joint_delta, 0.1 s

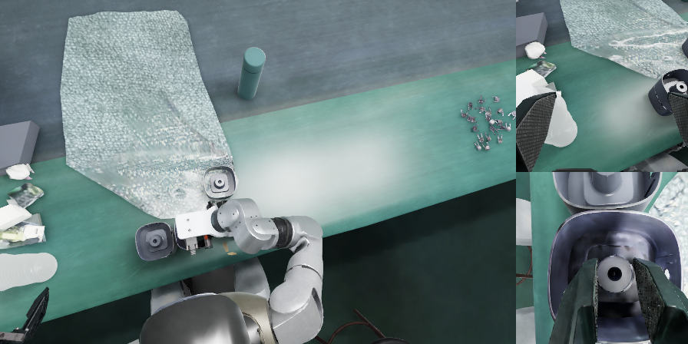R joints -42 -32 36 -45 0 85 63, 189 -1 91, 2 60 -80, 100 -7 -3, 24. L joints 35 63 100 -36 -58 85 -64, 160 279 258, 75 -32 -58, -36 -93 6, 82. Camera 144 -33 847, 18 -20 -96, -27 -95 14

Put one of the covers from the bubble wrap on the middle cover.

R522505524503485486472484
